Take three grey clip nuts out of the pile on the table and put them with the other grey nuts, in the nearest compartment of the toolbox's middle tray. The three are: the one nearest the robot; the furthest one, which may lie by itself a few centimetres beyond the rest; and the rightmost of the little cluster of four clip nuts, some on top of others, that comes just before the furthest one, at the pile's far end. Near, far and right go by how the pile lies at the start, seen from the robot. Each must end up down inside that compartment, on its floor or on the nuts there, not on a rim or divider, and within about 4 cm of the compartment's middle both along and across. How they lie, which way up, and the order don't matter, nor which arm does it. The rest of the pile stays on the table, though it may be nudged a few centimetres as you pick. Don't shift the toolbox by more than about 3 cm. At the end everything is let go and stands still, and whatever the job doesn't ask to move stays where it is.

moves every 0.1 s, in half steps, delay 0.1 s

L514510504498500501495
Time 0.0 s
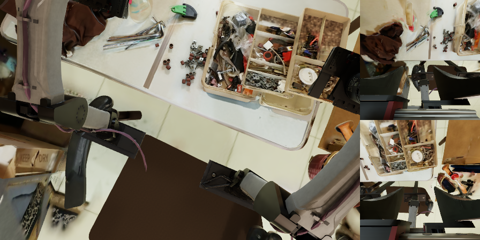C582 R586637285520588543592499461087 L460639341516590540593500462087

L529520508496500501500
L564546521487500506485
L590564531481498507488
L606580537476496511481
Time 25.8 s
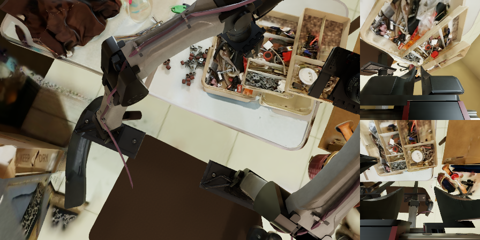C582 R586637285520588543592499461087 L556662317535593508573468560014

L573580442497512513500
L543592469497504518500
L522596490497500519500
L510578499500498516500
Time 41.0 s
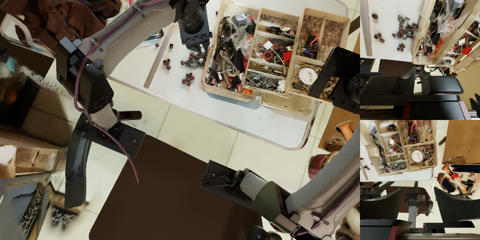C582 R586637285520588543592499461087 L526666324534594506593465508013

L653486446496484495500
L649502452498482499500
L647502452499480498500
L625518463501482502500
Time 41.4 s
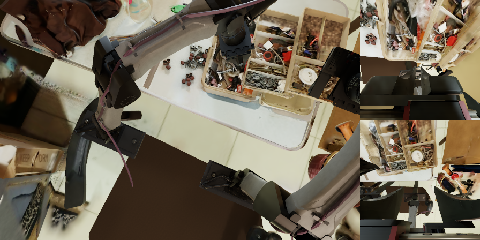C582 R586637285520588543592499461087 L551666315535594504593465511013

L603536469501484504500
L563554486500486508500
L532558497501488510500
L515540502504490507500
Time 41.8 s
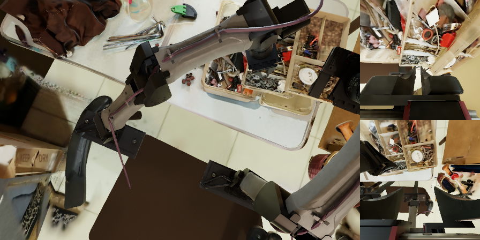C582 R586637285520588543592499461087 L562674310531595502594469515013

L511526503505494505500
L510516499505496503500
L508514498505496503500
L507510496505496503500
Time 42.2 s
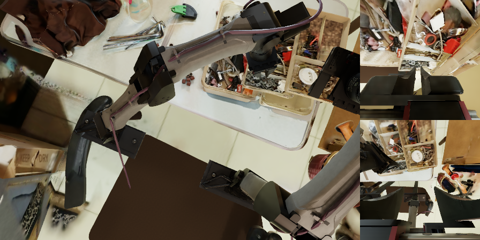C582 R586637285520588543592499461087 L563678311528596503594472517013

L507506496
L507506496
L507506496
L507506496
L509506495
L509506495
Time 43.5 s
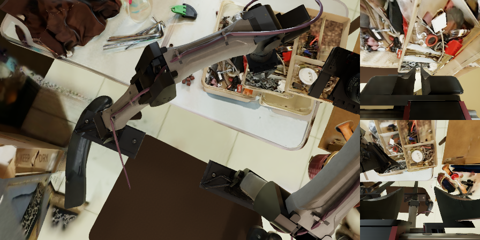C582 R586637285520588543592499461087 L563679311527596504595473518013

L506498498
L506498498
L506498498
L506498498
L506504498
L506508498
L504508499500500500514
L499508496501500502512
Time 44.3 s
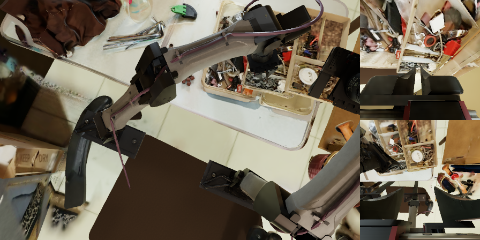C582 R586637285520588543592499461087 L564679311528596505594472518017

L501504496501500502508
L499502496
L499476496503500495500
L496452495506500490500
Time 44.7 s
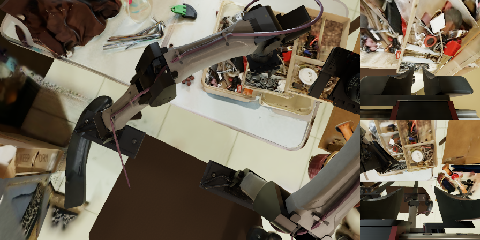C582 R586637285520588543592499461087 L564679311528596505594472518025

L487420491508500483500
L478388488510500476500
L458364483513500471500
L443360476514500469500
L430388474511500474500
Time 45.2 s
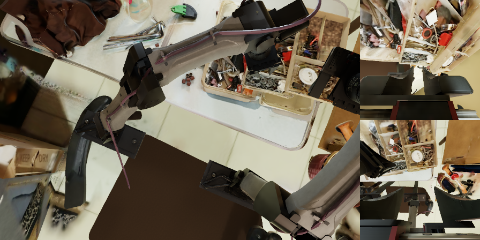C582 R586637285520588543592499461087 L559665309537592509591462516025

L429416476509500481500
L443446481505500488500
L459462489504500491500
L482492495501500498500
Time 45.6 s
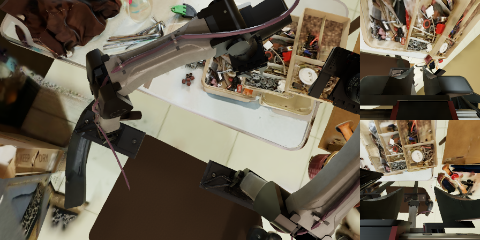C582 R586637285520588543592499461087 L550656305544589511588455515025

L496512499499500502500
L498510501
L498508501
L498508501
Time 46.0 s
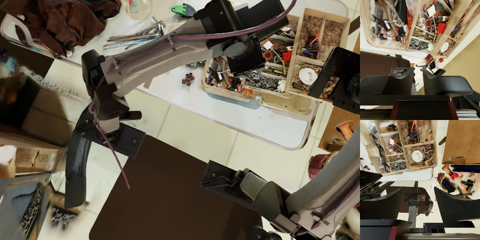C582 R586637285520588543592499461087 L549656305543590511588456515025

L500506500
hold
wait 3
L498504501
hold
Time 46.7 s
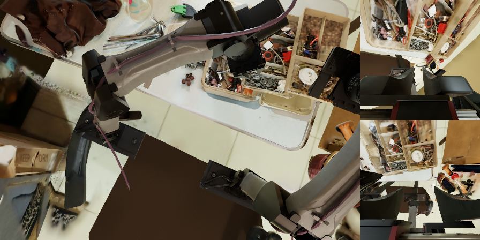C582 R586637285520588543592499461087 L549657305543590511588456515025

hold
hold
hold
hold
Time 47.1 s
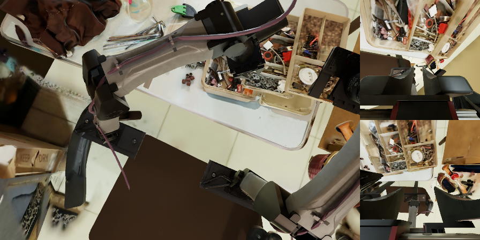C582 R586637285520588543592499461087 L549657305543590511589456515025

hold
hold
hold
hold
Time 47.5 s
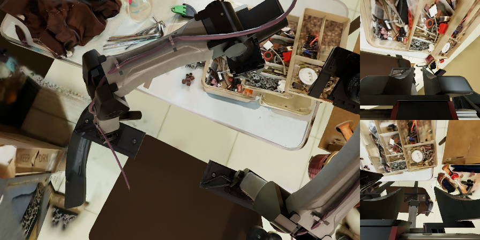C582 R586637285520588543592499461087 L549657305543590511589456515025

hold
hold
hold
hold
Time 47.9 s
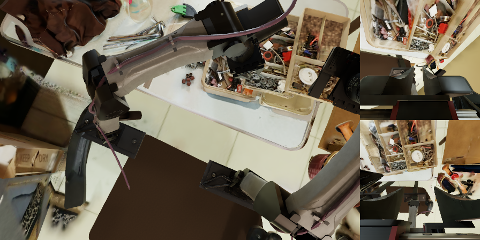C582 R586637285520588543592499461087 L549657305543590511589456515025

done
